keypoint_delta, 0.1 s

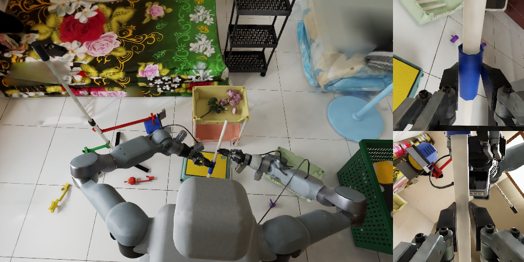R 137 1118 464, -95 -4 31, -22 -62 -75, 14. L 106 1189 412, 84 49 -25, 10 -59 -80, 23. Camera 1535, 2 89 45, 100 -2 0

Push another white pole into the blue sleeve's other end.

R500500499496492489503510511 L503495504498512519502484481
